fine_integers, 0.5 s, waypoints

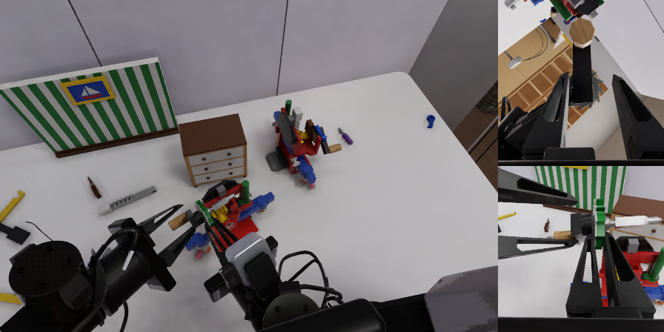R 232 32 228, 93 36 -7, 36 -93 -4, 7. L 253 72 227, 59 -75 -31, 72 31 62, 35. Camera 58 25 663, 51 -13 -85, -26 -97 0
23217,3202,22756,-20859,-3537,-19326,696,25305,7216,22652,13631,13061,-1285,3496

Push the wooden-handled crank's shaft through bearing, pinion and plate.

23215,3202,22758,-20867,-3548,-19323,0,26145,5999,21464,13595,13075,-1397,3450
